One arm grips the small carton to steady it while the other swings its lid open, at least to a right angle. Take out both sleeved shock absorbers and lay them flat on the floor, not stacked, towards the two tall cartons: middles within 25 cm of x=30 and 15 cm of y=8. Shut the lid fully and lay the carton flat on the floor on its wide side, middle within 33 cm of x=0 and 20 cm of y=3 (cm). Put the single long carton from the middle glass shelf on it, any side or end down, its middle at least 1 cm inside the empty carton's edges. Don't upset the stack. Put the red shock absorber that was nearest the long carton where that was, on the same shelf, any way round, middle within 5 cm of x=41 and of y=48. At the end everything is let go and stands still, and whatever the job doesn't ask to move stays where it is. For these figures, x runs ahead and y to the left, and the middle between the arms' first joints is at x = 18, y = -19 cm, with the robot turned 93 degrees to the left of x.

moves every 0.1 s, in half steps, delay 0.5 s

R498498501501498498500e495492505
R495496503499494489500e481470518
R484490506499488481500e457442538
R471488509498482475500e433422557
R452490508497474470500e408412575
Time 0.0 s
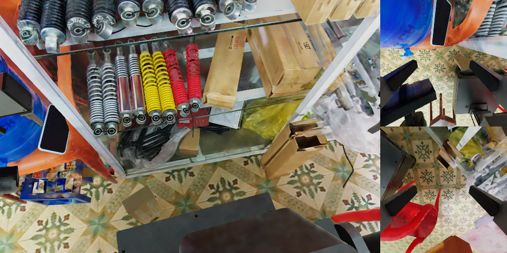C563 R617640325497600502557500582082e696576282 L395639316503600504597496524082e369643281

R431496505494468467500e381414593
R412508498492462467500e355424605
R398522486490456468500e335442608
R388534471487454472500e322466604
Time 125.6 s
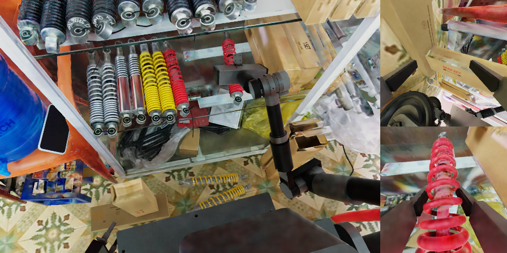C563 R536677400495562578600500506046e580696295 L428767267530538587491410542082e395679136

hold
hold
hold
hold
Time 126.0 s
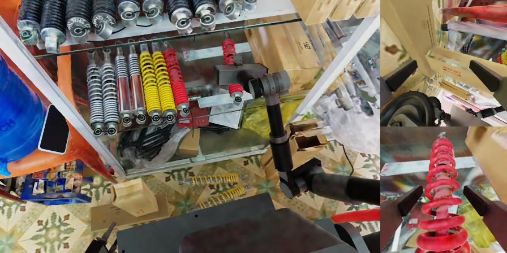C563 R536677400495562578600500506063e579695295 L428767267530538587491410542082e395679136

R500472500502504501500e497488518
R500418500506512502500e488464555
R499404502508514500500e488456563
R499444504506506500500e493476533
R498484501
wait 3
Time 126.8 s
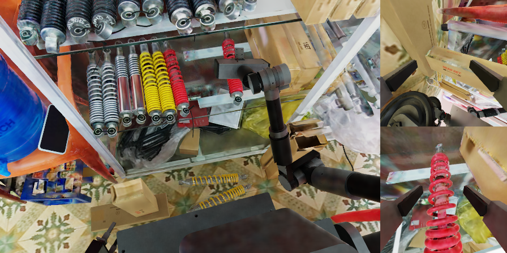C563 R537667400499561580600500500063e578692300 L428767267530538587491410542082e395679136

hold
hold
hold
hold
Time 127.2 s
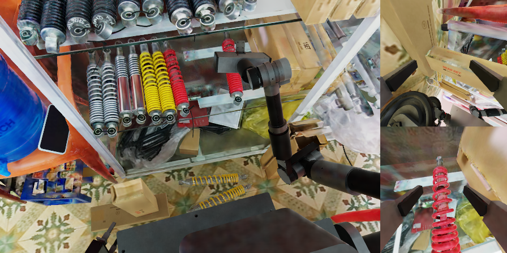C563 R537662401501559581600500499063e577689304 L428767267530538587491410542082e395679136

hold
hold
hold
hold
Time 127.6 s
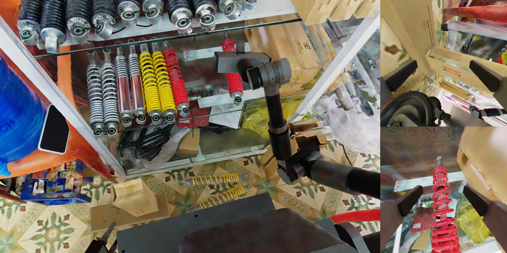C563 R537662401501559581600500499063e577689304 L428767267530538587491410542082e395679136

hold
hold
hold
hold
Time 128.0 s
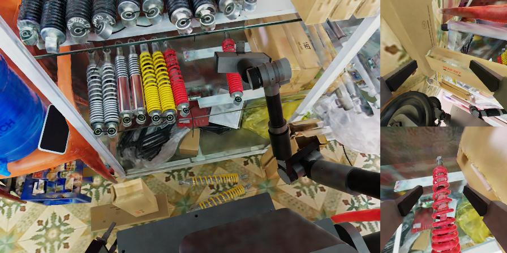C563 R537662401501559581600500499063e577689304 L428767267530538587491410542082e395679136

done
